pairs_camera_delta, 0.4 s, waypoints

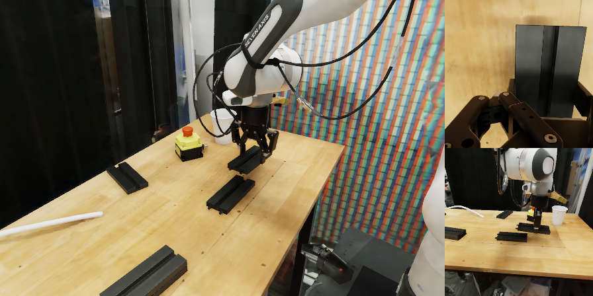R 89 28 886, 0 90 44, 82 25 -52, 64. Camera 508, 0 -88 -47

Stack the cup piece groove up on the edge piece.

position x=-83 y=+58 z=-129 rotation rx=+2.5 ry=+3.2 rz=+1.3 grip=-20
